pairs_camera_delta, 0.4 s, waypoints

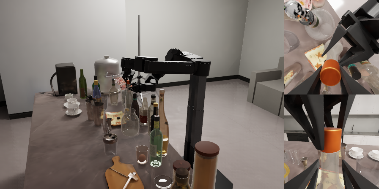R -109 -54 2031, -88 5 -48, -47 -30 83, 41. L -110 -99 2010, 2 84 54, 95 15 -26, 30. Camera 887, 0 -94 -34

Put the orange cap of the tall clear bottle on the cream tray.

R: position x=+0 y=+0 z=+0 rotation rx=+0.1 ry=-0.2 rz=+0.1 grip=-30 | L: position x=+0 y=-4 z=-1 rotation rx=+0.0 ry=-2.0 rz=-0.4 grip=-16
